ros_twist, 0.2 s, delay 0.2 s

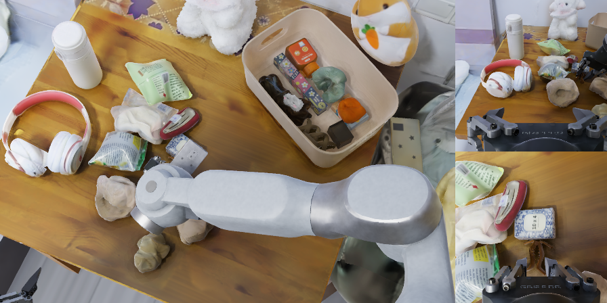R 522 123 22, 42 10 -90, -49 -81 -33, 27. L 302 347 188, 79 -20 -58, -24 -97 0, 102. Camera 148 -17 1156, 35 2 -94, 5 -100 0

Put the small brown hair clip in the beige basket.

right_twist: {linear: {x: 0.002, y: 0.003, z: 0.011}, angular: {x: 0.00, y: 0.00, z: 0.00}}
right_gripper: {position: 0.000}
left_twist: {linear: {x: 0.000, y: 0.000, z: 0.000}, angular: {x: 0.00, y: 0.00, z: 0.00}}
left_gripper: {position: 0.102}
